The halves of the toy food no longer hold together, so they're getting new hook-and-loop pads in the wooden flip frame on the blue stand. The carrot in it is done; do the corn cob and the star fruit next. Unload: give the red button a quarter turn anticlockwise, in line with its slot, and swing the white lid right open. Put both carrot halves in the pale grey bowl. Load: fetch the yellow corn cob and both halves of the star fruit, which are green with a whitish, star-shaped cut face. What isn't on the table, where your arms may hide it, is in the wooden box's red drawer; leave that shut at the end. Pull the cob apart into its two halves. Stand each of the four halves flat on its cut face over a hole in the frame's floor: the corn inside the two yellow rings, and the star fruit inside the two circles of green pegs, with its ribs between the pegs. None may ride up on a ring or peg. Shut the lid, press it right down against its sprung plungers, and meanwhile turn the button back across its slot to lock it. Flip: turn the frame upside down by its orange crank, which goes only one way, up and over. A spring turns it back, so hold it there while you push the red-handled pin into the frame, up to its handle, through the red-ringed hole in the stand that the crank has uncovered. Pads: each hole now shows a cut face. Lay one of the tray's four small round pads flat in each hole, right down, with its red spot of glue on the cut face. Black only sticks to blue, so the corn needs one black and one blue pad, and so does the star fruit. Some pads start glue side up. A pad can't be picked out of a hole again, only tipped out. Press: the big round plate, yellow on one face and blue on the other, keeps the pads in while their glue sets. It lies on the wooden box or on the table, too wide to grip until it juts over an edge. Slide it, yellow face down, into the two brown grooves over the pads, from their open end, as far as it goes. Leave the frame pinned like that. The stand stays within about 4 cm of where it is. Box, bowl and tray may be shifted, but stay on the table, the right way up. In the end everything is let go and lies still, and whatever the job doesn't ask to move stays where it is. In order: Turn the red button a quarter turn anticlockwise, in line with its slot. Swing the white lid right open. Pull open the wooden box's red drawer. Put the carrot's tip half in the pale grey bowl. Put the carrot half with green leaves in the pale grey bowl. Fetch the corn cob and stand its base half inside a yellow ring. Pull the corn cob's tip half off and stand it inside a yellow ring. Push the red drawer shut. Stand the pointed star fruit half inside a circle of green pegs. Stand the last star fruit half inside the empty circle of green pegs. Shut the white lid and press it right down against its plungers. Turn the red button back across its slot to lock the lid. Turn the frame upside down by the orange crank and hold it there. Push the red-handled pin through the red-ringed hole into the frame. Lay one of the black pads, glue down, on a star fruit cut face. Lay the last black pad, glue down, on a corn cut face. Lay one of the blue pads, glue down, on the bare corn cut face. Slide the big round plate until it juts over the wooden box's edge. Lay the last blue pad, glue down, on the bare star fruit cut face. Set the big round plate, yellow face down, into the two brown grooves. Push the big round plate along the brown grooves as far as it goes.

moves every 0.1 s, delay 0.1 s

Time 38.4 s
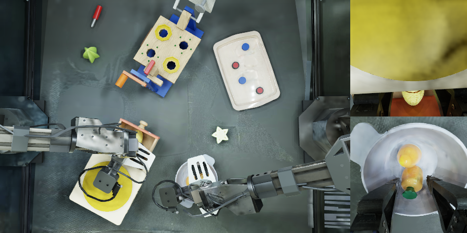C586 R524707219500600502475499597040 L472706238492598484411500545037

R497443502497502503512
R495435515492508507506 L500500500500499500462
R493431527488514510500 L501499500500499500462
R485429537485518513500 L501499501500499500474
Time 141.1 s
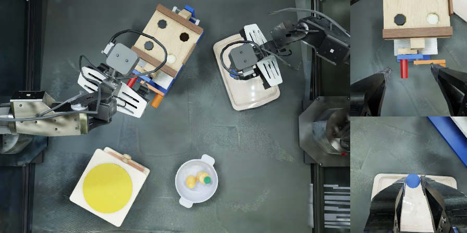C586 R539681291452584477460502592021 L478670281527583549587500451059

R438454537501480500490 L483506427509500499500
R440467543502482499490 L485506427509500499500
R444475546503484498490 L486509428509499500500
R459493537503489499490 L489511427509499500500
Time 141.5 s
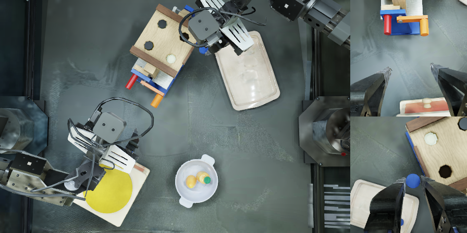C586 R519670304461586466439503579021 L472673253528577557587504452059

R474505525503493500490 L493509426509499499500
R486508514503496501490 L497508428509499498500
R493505506502498502490 L499510430508499498500
R495498503502499503490 L503509441506498498500
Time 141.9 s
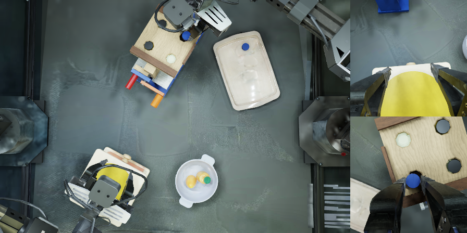C586 R511675312467587464432505573021 L469679227528571565587509452059

R496493502502500503490 L506508452505498498500
R497491500501500503490 L505502474503498499500
R498491500501500503490 L503498489
R498490501501500503490 L501495498
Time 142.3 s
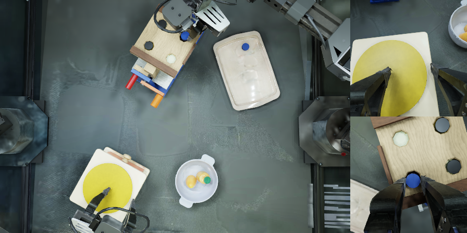C586 R510676312467587464432504573021 L471682212528567569588512453059

R498490500 L501495500
R499491500 L500495500
R499491500 L500495500
R499491500 L501496500
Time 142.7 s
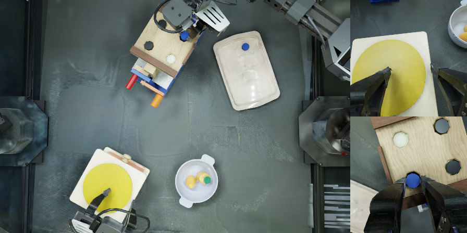C586 R510676312466587464432504573021 L471682212528567569588512454059

R499493501 L501497500
R499495501 L500497500
R500498500
R500497501
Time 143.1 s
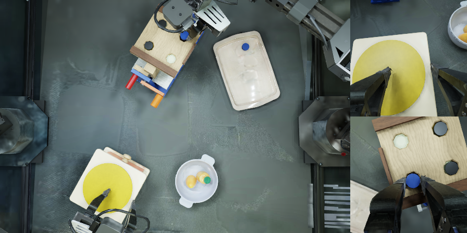C586 R510675312465587465432503573021 L471682212528566569588511454059

R500498501
hold
hold
R500503500 L500503501
R500505500 L499507502499499499500
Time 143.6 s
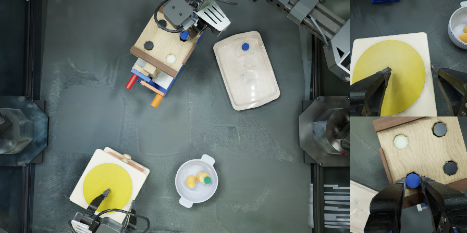C586 R510674312465587465432502573021 L471681212528567569588511454059

R500506500 L496507504
R501510499 L493507506
R501508499 L490504507
R501507499 L488504507
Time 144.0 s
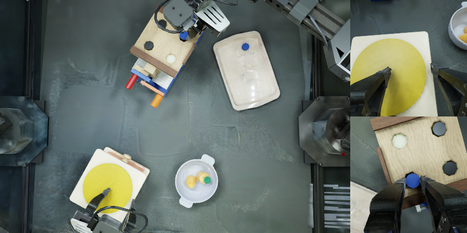C586 R509675312464587466432501573021 L470682212528567569589508455059

R501505499 L486504508
R501505499 L485504507
R501505499 L485504507
R501505499 L485504507
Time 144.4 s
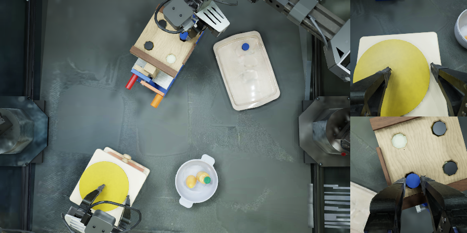C586 R509676312464587466432501573021 L467682214528567569589508456059

R501504499 L485503507
R500503499 L485503507
R500503500499500500514 L485503507
R500503500499500500509 L485504507
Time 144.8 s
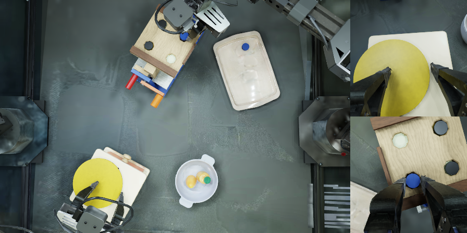C586 R509676312465587465432501573022 L463682216528567569589508456059

R501503500500500500507 L485504507
R501502501 L485503507
R501489501 L489503505
R500477500 L493504503
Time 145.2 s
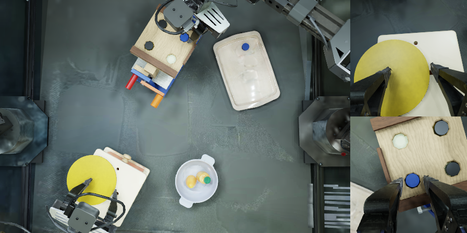C586 R509676312465587465432502573030 L459682218528567568589508456059

R511472512502495499508 L498497501
R523473523504490499508 L501489500
R541492533505484498500 L499484504490498504466
R554512538505480497500 L496484508478496505466
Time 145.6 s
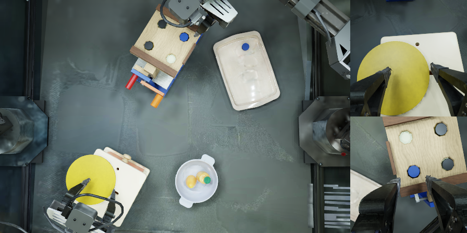C586 R514669315469588463425500566037 L458679218527568568589509456053

R559529530504478497500 L494487515467492504479
R560538521502477497500 L492493519462489504500
R559545509499476497500 L489497520462484501500
R557548502498476498500 L487499519463479500500
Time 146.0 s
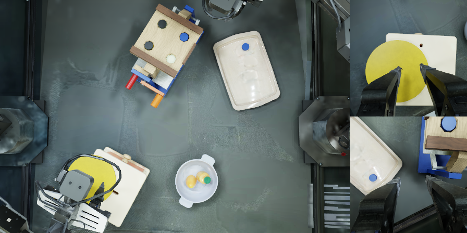C586 R534679325481590460408499540037 L457673222520591537593494464026

R553549495497477499500 L486501518467473500500
R548547491496478500500 L484503518471469501500
R539540490496482500500 L483505517477465506500
R531534489496485499500 L482506516480463510500
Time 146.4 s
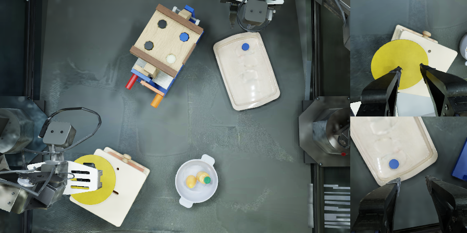C586 R551695323493588454401498511037 L452670230516599504599484503026

R520522493497491499500 L480510514483464518500
R511512496498496498500 L480511512484465522500
R506505499 L480512510483468527500
R505504499 L481513506480470530500
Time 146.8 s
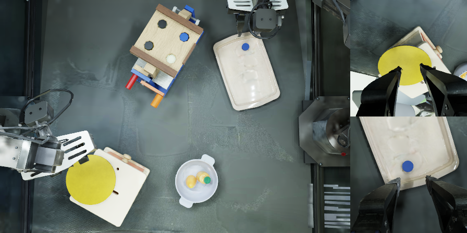C586 R556701321498587451400498501037 L446670235500599487588506546026

R505504499 L483513503477473531500
R504504499 L486513501474475531500
R503502500 L487512498470478529500
R502501500 L486513495466479528500
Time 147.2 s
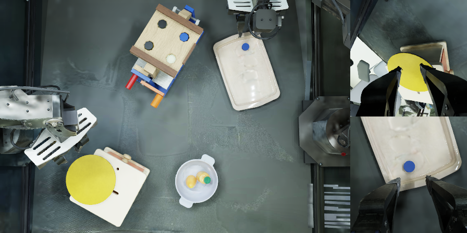C586 R557702321499587451400499501037 L441673238477587457561548563026

L487513493464481525500
L489512492462481524500
L490511492461481523500
L490510492460481522500
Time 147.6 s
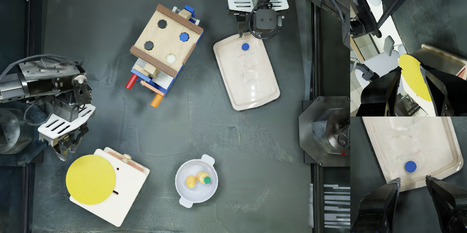C586 R557702321499587451400499501037 L438677237470554421531583546026

L491508492463483520500
L492507492466484518500
L494512494475489514500
L495517495483492510500
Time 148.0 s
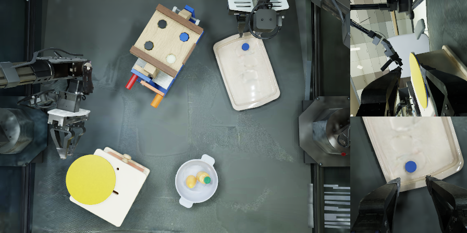C586 R557702321499587450400499501037 L435680236479513403508599512026

L496512495490496507500
L497506496495497505500
L497502496496498504500
L497501496497498504500
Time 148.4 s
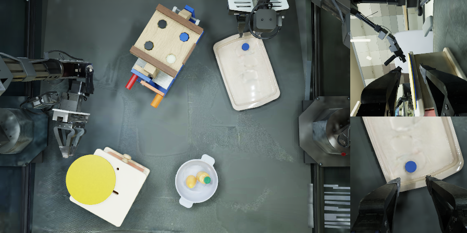C586 R557702321499587450400499501037 L435684235482504402503600503026

L497501496497498504500
L497500496497498504500
L498500497497498503500
hold
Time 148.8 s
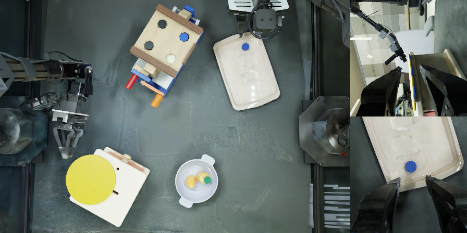C586 R557702321499587450400499501037 L435684235483502402501600501026

hold
hold
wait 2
R501508494
R501517489
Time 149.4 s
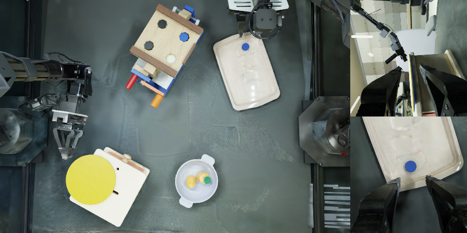C586 R557702321499587451400499501037 L434684234484500401500600500026

R501522486
R500521486
R500518486
R500516487
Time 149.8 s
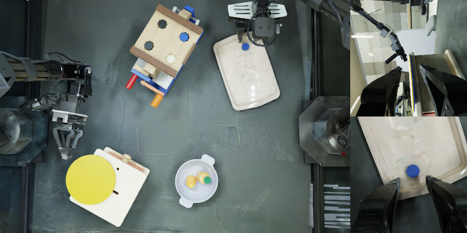C586 R558708319499587452400499502037 L434684234484500401500600500026

R499511490
R499507493
R499504494
R500504494
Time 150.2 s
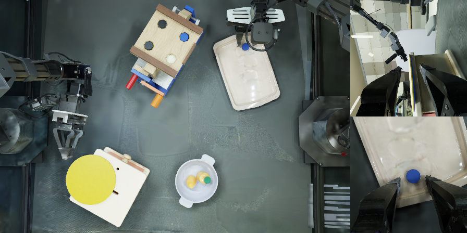C586 R558711317499587452400499502037 L434684234484500401500600500026

R500503495
R500503495
R500502496
R500502497
R500501499499500500463
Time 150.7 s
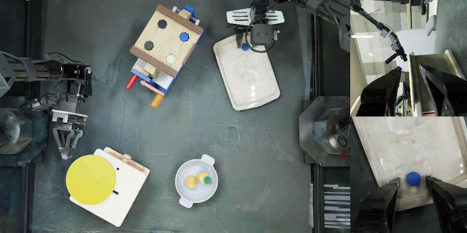C586 R558711316499587451400499501037 L434684234484500401500600500026

R500501500499500500463
R500500500499500500478
R500500500500500500481
R500500500500501500481
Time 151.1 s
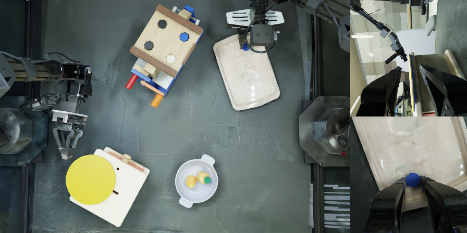C586 R558711316499587450400499501021 L434684234484500401500600500026

R500500501500501500481
R500488501
R500476500
R496458496501503500490
R491445494504505501490
R479438486506510500490
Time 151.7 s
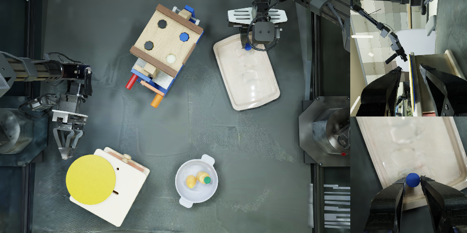C586 R558704314499586448400501503021 L434684234484500401500600500026

R468435477506514500490
R455438474505515501490
R448442474505516502490
R441449477503516502490
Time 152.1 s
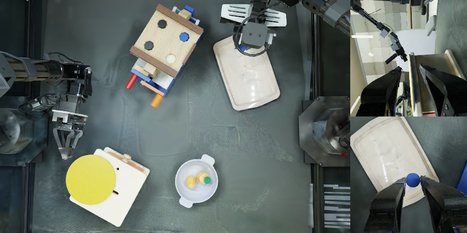C586 R546685306493588453402503521021 L434684234484500401500600500026

R436452481502515503490
R431459484500514503490
R428469487499514503490
R429480492497513502490
